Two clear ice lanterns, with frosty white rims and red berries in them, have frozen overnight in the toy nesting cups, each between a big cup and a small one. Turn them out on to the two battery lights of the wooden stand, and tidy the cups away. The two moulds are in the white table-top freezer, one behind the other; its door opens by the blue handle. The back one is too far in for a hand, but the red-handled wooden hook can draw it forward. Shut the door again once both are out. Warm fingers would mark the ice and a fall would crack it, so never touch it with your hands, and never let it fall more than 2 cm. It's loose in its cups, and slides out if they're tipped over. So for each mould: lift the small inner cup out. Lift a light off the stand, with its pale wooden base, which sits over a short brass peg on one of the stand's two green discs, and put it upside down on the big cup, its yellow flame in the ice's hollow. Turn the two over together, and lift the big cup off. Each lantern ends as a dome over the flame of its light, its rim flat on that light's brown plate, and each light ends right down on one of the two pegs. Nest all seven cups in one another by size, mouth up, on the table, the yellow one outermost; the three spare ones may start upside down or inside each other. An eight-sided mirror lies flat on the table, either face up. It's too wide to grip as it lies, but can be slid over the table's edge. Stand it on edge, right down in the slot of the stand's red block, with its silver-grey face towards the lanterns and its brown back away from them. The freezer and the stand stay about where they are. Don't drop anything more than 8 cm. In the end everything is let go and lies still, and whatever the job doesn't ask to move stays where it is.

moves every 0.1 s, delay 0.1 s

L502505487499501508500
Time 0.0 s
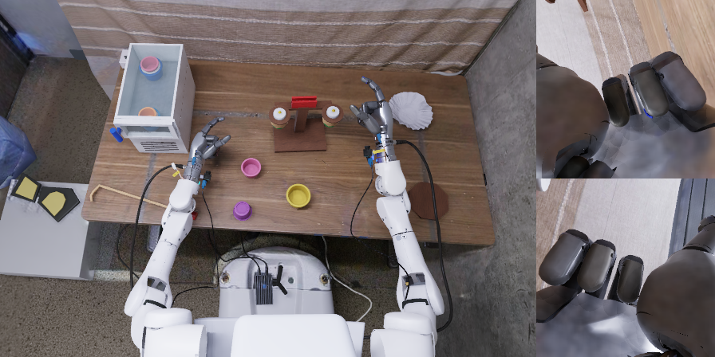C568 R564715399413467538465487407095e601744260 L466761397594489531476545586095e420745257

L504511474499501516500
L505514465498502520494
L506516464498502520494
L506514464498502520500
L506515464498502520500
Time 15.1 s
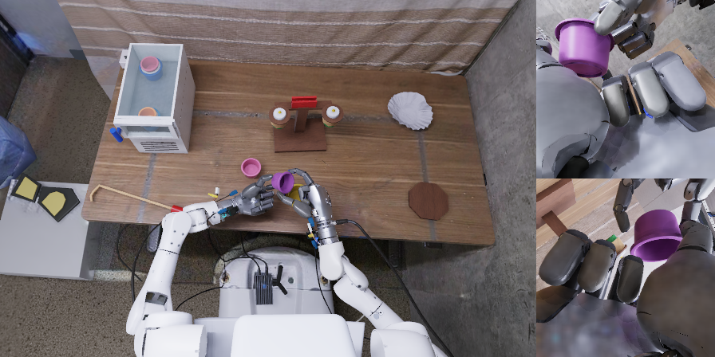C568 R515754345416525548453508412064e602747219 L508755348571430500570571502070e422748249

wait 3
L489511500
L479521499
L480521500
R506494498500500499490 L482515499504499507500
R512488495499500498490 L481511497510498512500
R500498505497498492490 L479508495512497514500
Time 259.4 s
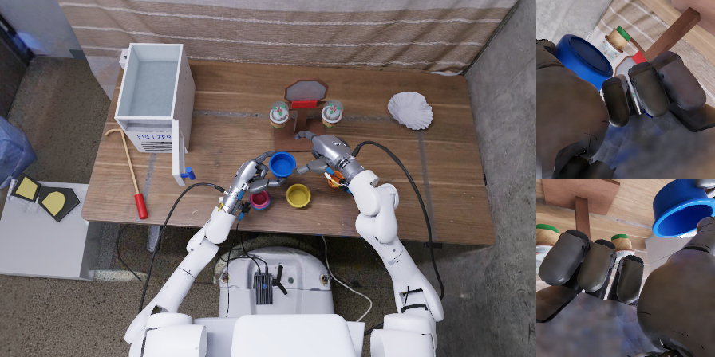C568 R523734360446584509486502401091e601745258 L511750358598516512488499599064e423750240

R491499496499497496500
R492500496498498496500
R492500496498497496500
R492499496499497497500e508489515
R494500497499498498500e510489512
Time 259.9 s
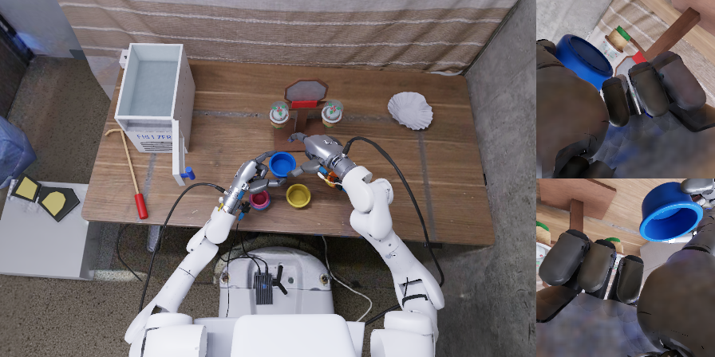C568 R520734358452587505491501400091e601742264 L511750358598516512488499599064e423750240

R497500498
hold
hold
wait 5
R494508499498500500500
R489515498497501500500
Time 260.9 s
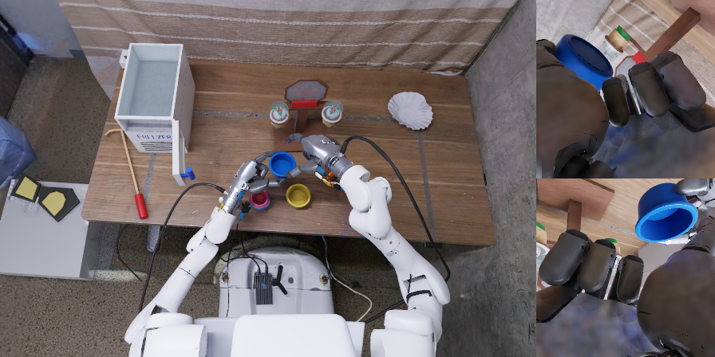C568 R518735357453588503491499400091e603740266 L511750358598516512488499599064e423750240

R487517498496500500500
R490511498e500498505
R495509500e504497502
R498510500
R498511499
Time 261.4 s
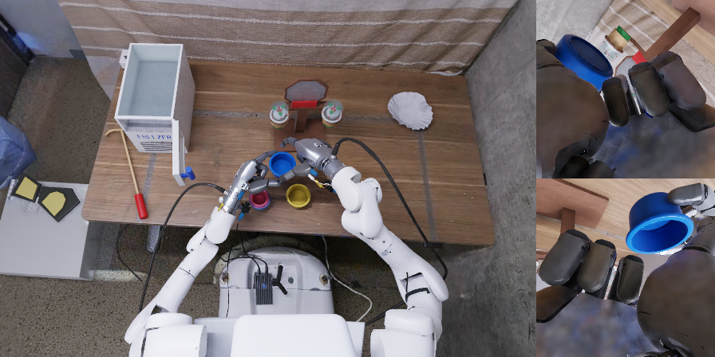C568 R514740357452588501492497400091e603740267 L511750358598516512488499599064e423750240

R499509499
R500508499
R500508499
R500510499
R500510499
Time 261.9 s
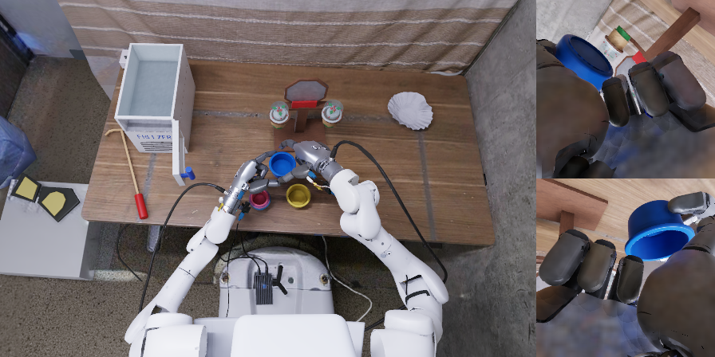C568 R514743357452588501492497400091e603741265 L511750358598516512488499599064e423750240

R500508499
R500505500
R500503500
R500502500499501500467
R500502500499501500467
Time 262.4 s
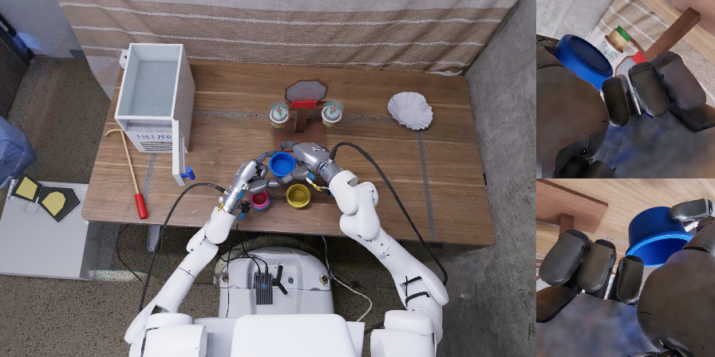C568 R514745357453588501491496400079e603742264 L511751358598516512488500599064e423750240

R499501500500500500484
R499500500500500500484
R500500500500500500484
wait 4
L501500500500500499526
L501500500500500499526
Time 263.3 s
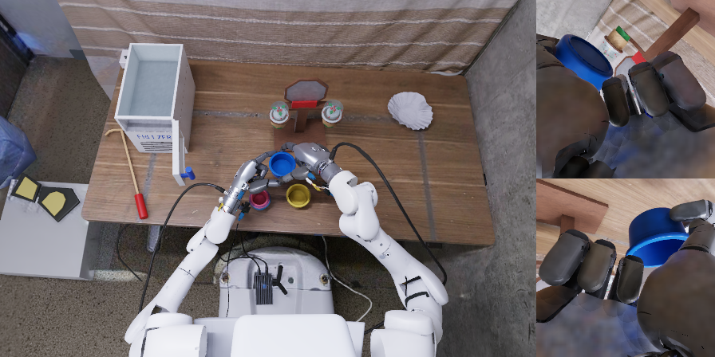C568 R514745357453588501491496400079e602742264 L511751357598516512488500599075e423750240

L501500500500500500516
R499502498 L499498502
R499502498 L498498502
R499501498 L499498501
R499501498 L499498501
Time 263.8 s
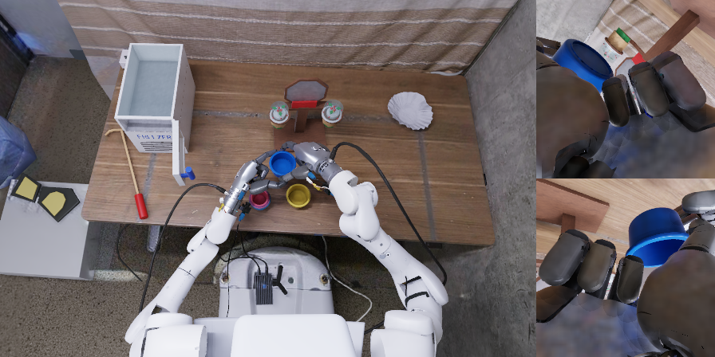C568 R514744357452588502491497400079e603742264 L511751358598516512488500599083e422750240

R499501498 L499498501
R499501499 L499498501
R499502499
R499502499
R499502499
R499502499
R499502499
R500502499
R500502499
R499502499
R499502499
R500502499
R500502498
R500502498
R501495498 L485498498
R502487497 L470496496
R503487501 L477498495
R510504503502505500490 L483501490498498504491
R516520501501508500490 L483502483495496507491
R516528496500508499490 L480501482495496508500
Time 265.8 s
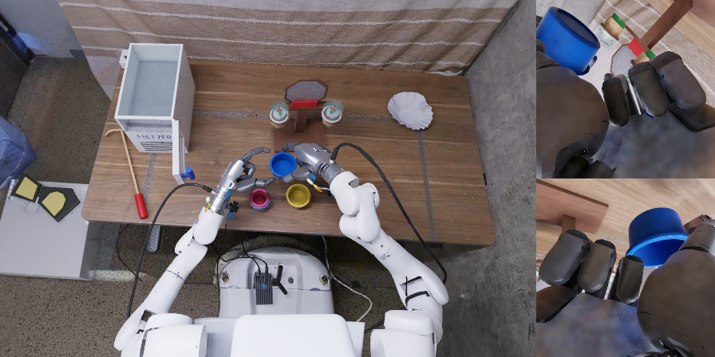C568 R516747355453588501488494401079e603742262 L499746356597519517483500599077e416746234

R516529497500508499490 L480500481495495509492
R515531496500508500490 L478499482494493510492
R515530496500507500490 L481498482494494510500
R516530496500507499490 L480496484494494510492
R519530498500508499490 L476495487494493510491
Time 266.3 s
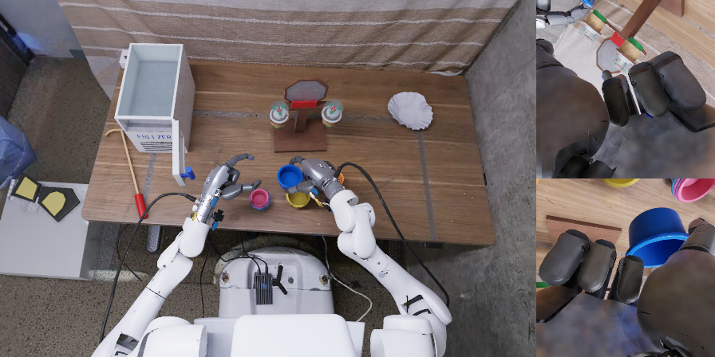C568 R522763351453588506475493403079e604746248 L486741350589536527470504595061e405736221

R518529498500508499490 L477495488494494509500
R518530498500508499490 L476495490494494510492e483477484
R518530498501508499490 L473494492494493511492e484477486
R517529497500508499490 L475494493495494510500
R512516500500505500490 L472494494494494510492
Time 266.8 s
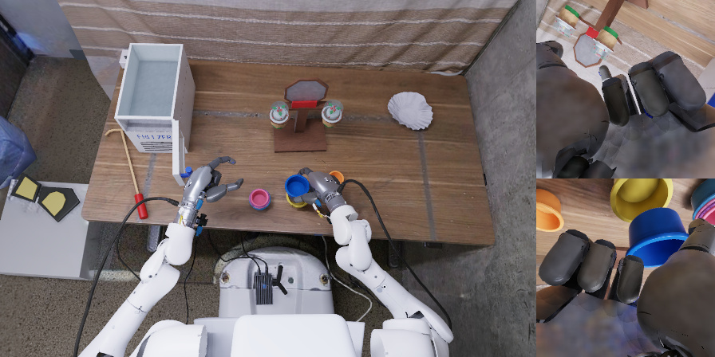C568 R529777348455589510465493407079e604748239 L474735348580550534458505591050e399728214

R506503502 L468495495493493511491
R505496505 L473495497495493509500
R504495506 L473497498495493509494
R504495506 L469500498493493511493
R504495506 L473499499495494509500
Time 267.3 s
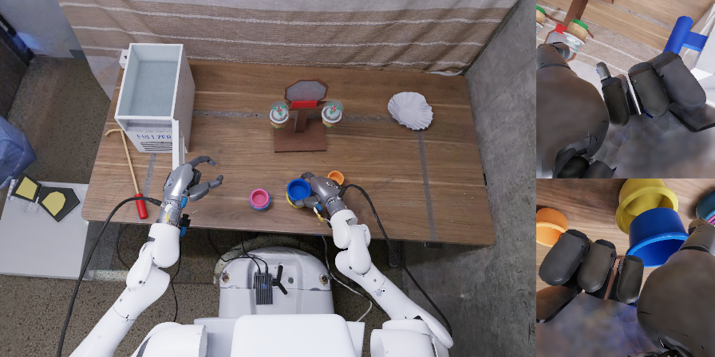C568 R529779348455589510464492407079e603748236 L459731348565566538446505584034e395722212

R503496505 L473501500495494509500
R502498503 L472506500494493509500
R501498502 L474505501495493509500
L486504500497497505500
L489506500497498504500
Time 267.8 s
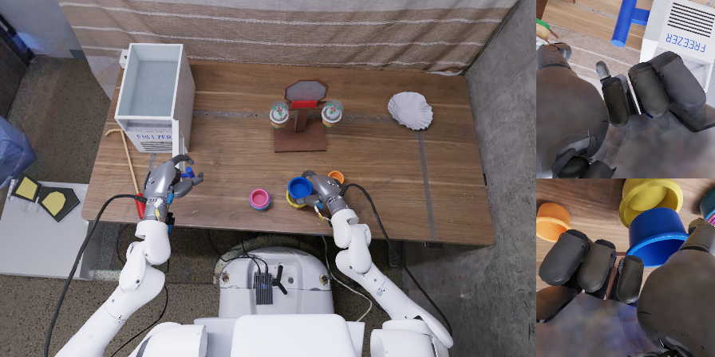C568 R530778349455589511463493407079e603748236 L447730349551576541437501577034e392718215

L487509500496497505500
L487510500496496505500
L490508500497497504500
L492508499497498503500
L493508499497498502500
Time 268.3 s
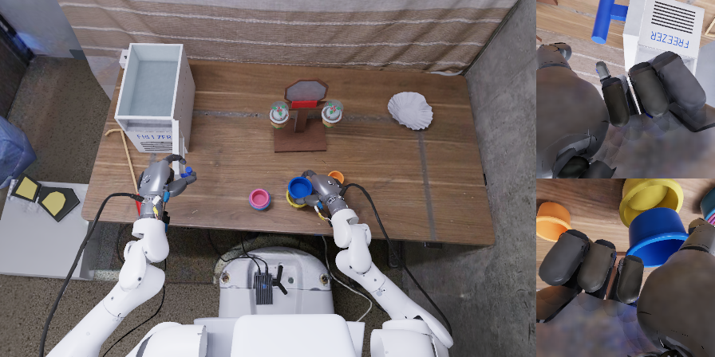C568 R530778349455589511463493407079e603748237 L442732349544580541433499574034e390716217

L493507499497498502500
L493507500497499503500
L494508499498499502500
L495507499
L496509499
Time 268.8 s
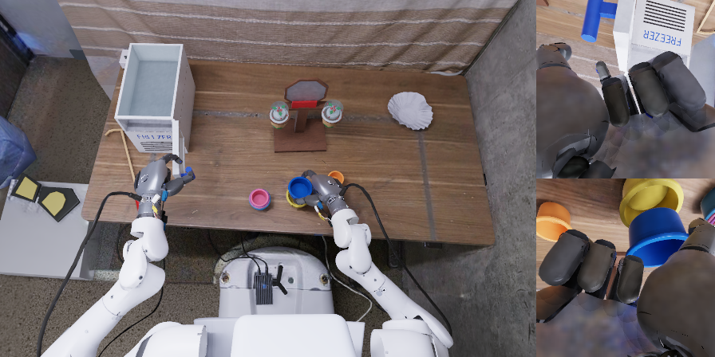C568 R530778349455589511463493407079e603748237 L440732349541581541432498573034e389715218

L497508499
L497508499
L497508499
L497508499
L498506499
L499504499
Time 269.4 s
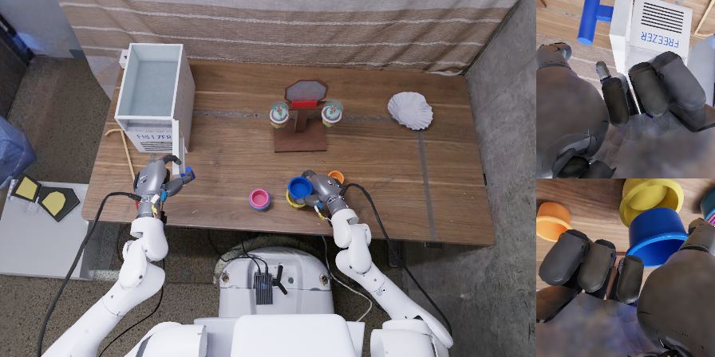C568 R530778349455589511463493407079e603748237 L439733349541582540431499573034e389715218

L499502499
hold
hold
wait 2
R500509498501500499490
R500517497
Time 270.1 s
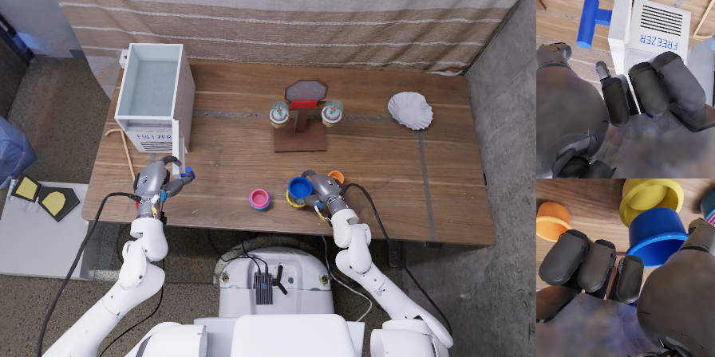C568 R530779350456589513463495407079e603748236 L439734349541582540431499572034e389715218

R499518494499499498490
R499516495
R499514498
R500514498
R499510497
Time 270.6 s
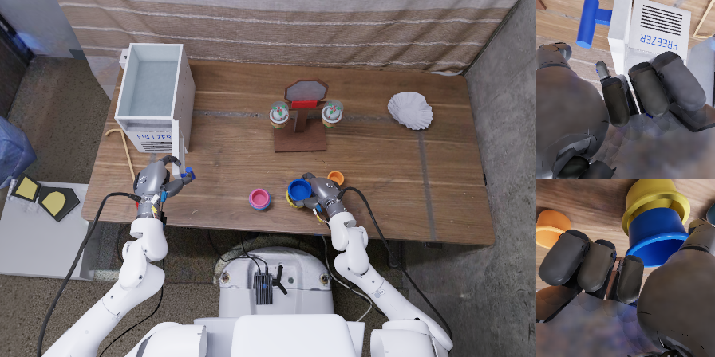C568 R530785349457589512463495407079e603748234 L439734349541582540431499572034e389715218

R499508498
R499509498
R499511497
R499512497
R499510497
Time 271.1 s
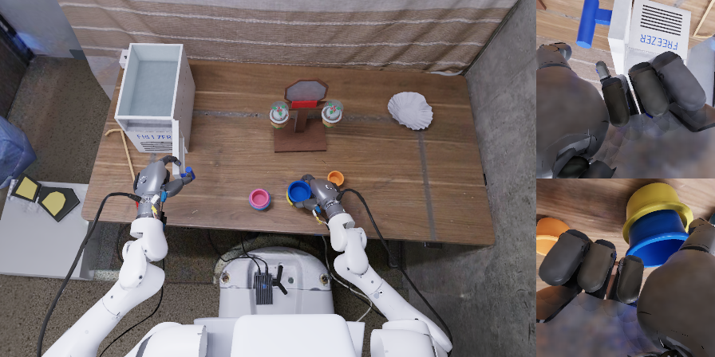C568 R530788349457589513463495407079e602749234 L439734349541582540431499572034e389715218

R500507497499500500520
R499504498500500500520
R499503498500500500513
R499503497
R499503497
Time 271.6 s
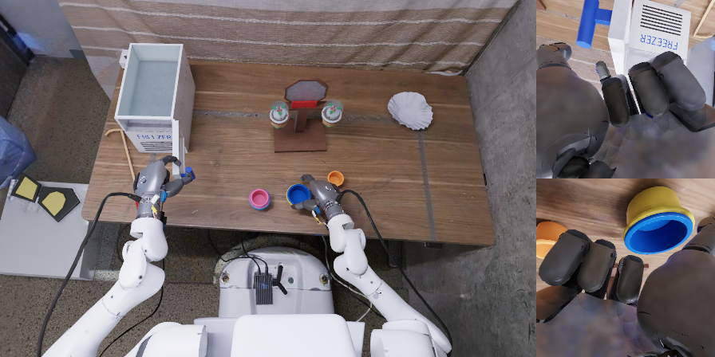C568 R530789349457589513463495407092e602749233 L439734349541582540431499572034e389715218

R500502498
hold
hold
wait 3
R501487500 L504508505499501500500
R501473500 L507515510
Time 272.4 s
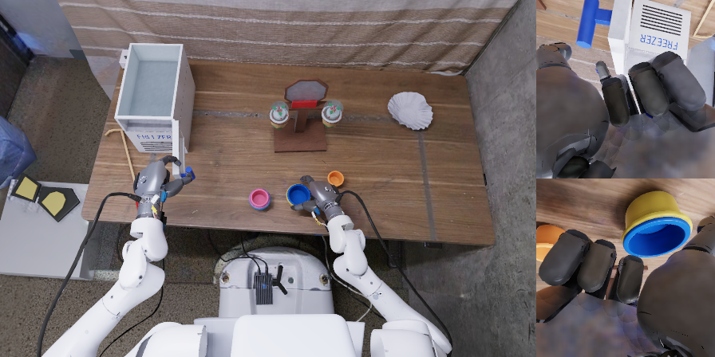C568 R530789347457590511463494407093e601749233 L439735350541582539431500573034e389715219

R486474499502502500500 L506517510
R471484497502504500500 L505515506
R462496490500502501500 L503512503500501500500
R461498490500502500500 L502508503500501500494
R461500491501504499500 L500506505500500500494
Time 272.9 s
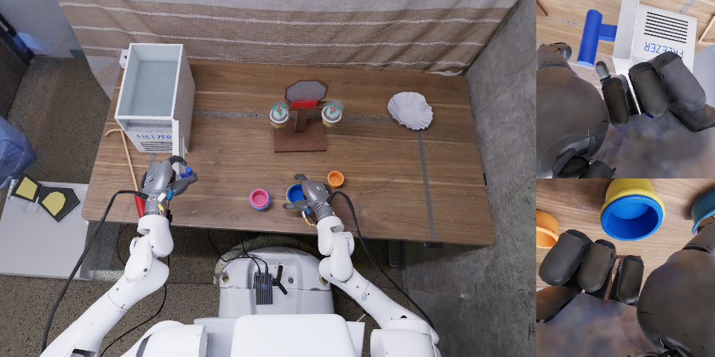C568 R519781346461590518456499410093e591753237 L441742353542582538432500573030e389716222

R458501489500503500500 L500505506
R458506489499503500500 L500502507
R460507491500503499500e452509492 L501500507
R461508491500503499500e452507486 L501499507
R477509492 L500499509
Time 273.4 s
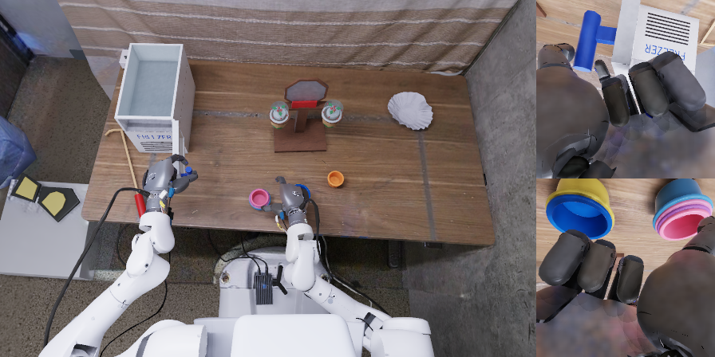C568 R501783343463590521451501413093e574757238 L442743356542582538432500574028e389717224

R492506495 L499500510
L493499504
Re494500491 L486499497501501500500
Re493500489 L476500493
L468502490500500500500
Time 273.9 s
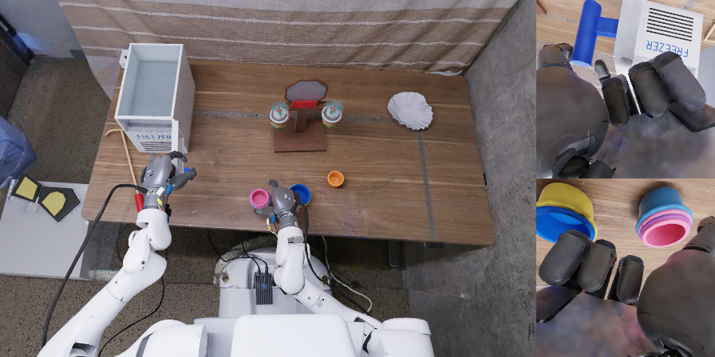C568 R500783342463591521451500413093e569758235 L438742356543581538434500575028e390716221

R501500502 L462502491500500499500
L458502492
L460502494501499499500
L461502498
L460502501501500499500
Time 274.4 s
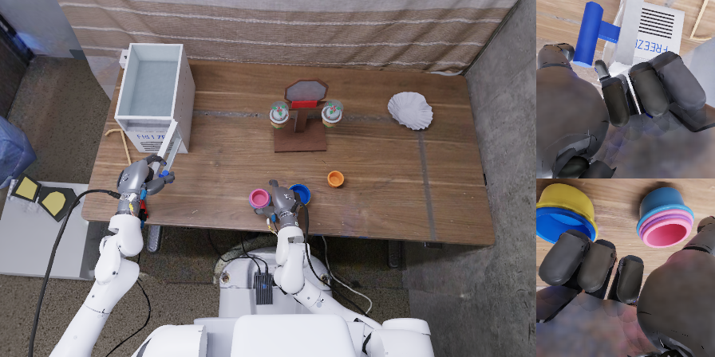C568 R500783343463591521450500413093e568758234 L422742353546580539436500576028e391714210

Re497500492 L461502502
Re497500492 L460502505
R501501499 L461502508500500499500
L463502510
L463501514501500499500
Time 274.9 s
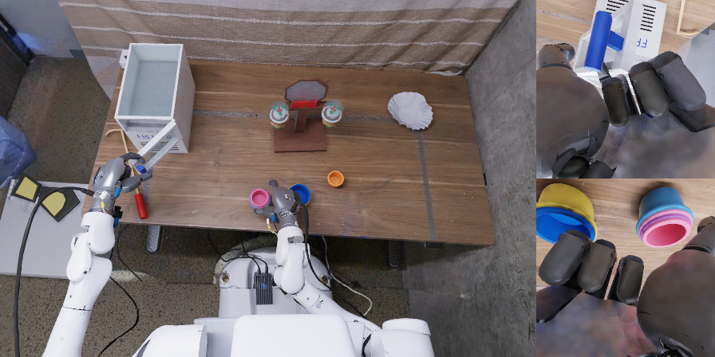C568 R500783343463591521450500413093e567758233 L403742357548579539437500578028e391713211

L465500518
L466500518501500499500
L470500521
L470501524501500499500
L473500524501500499500
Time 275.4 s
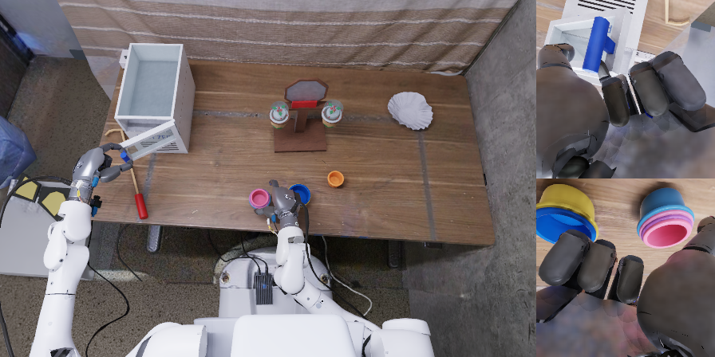C568 R500783342463591521450500413093e567758233 L389742367550577540438500578028e388712221

L475500526501500499500
L479500526501501499500
L483499523
L487499520
L491498518501501499500
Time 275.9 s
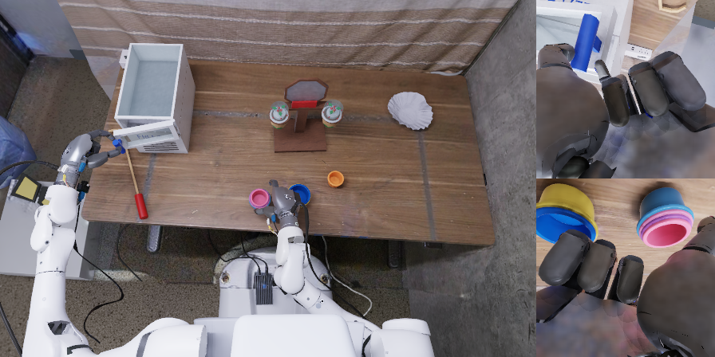C568 R500783342463591521450500413093e567758233 L381743377551576540439500579028e386711232

L493498514
L494498512
L495498510
L497498507
L497498507
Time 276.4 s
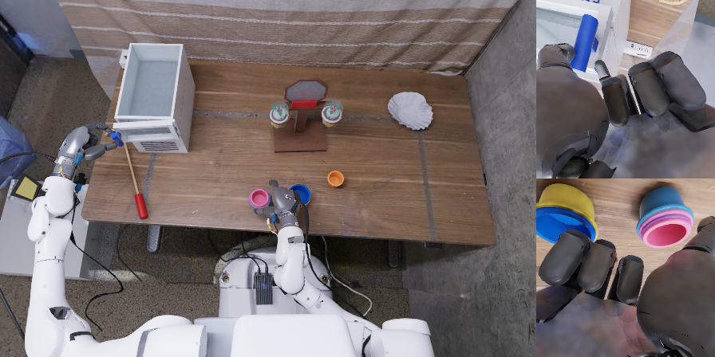C568 R500783342463591521450500413093e567758233 L379743381553575540440500580028e386712239

L497498508e502505509
L498498506e503506507
L498497506
L497498507
L497498506
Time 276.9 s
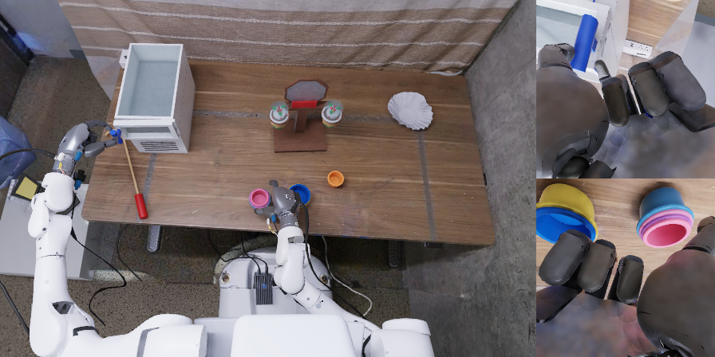C568 R500783342463591521450500413093e567758233 L378743384553575540440500580028e387713242

L498498503
L499498501
L499498501
L499498501
L499498501
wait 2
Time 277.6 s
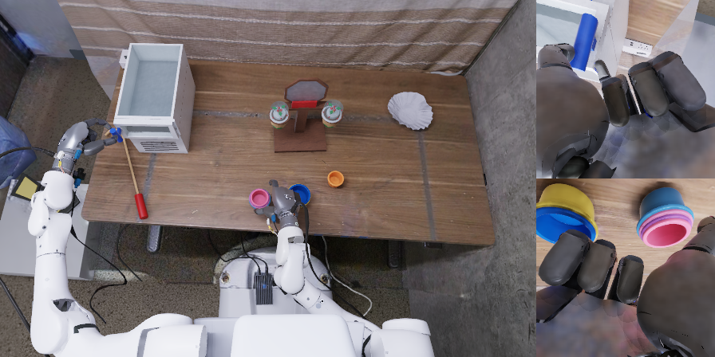C568 R500783342463591521450500413093e566758233 L378742385553575540440500580028e387713243

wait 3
R494508502
R489514504
R489517504
R492510504
R495509502
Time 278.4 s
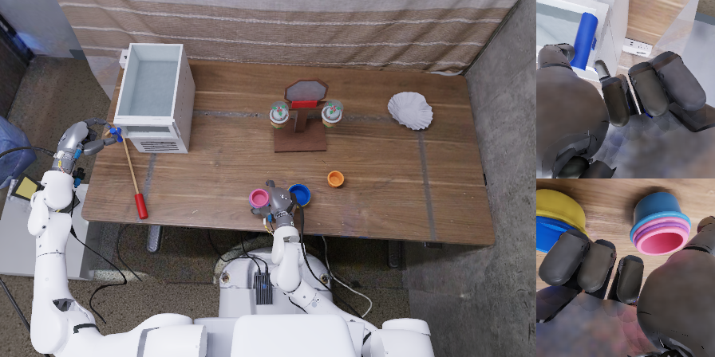C568 R497788344463591521450500413093e564758233 L378742385552575540440500580028e387713243

R497509501
R498510501
R499506500
R500506500
R500507500
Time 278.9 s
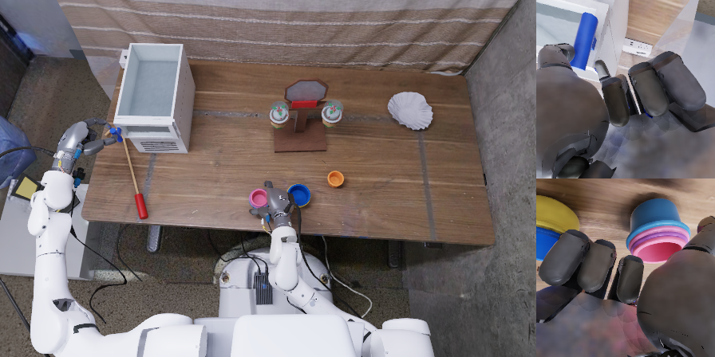C568 R496791345463590521450500413093e564758233 L378742385552575540439500580028e387713243

R500509500
R500509500
R500506500
R501503500
hold
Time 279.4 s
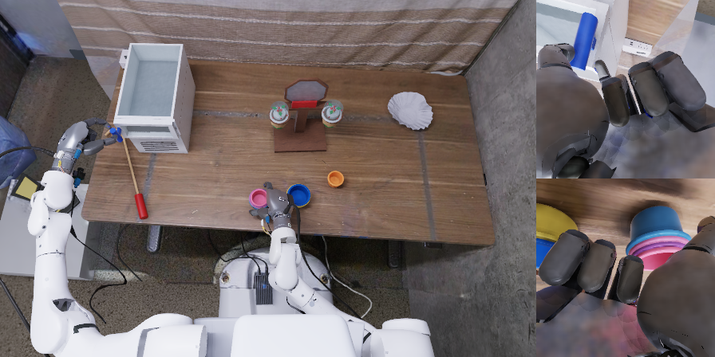C568 R495794345463591521450500413093e564758233 L378742385552575540439500580028e387713243

R500501500500500500461
R500501500500500500461
R500501500500500500485
R501501500500500500486
R501501500500500500486
hold
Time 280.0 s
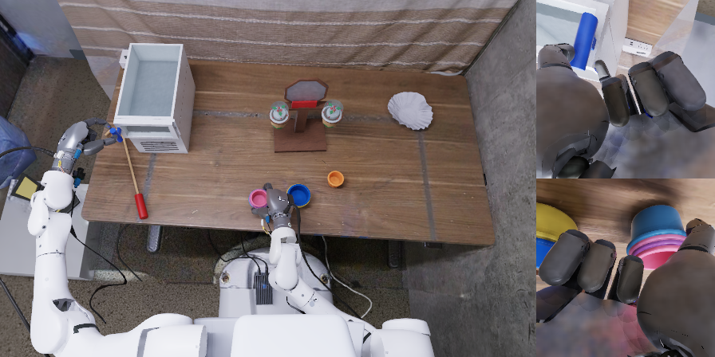C568 R495794345463590521450500413074e564758233 L378742385552575540439500580028e387712243

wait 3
R503487500 L501492499
R506473500 L501483498
R521461505 L498473495
R535457508 L495469493
R542466511 L506473491501500499521
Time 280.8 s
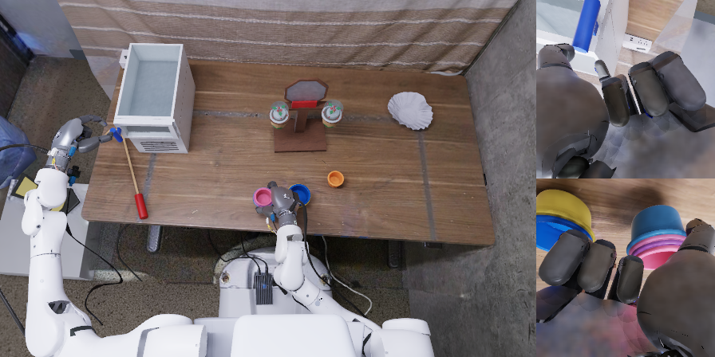C568 R504784344463591519451498413074e569758234 L376733383552575540439500579028e386710240

R537473511503501501490 L519479490501500499521
R534480508 L528483489501500499509
R524486506 L520489492
R525491506 L523490492501500500531
R530496504 L527490491501499499531
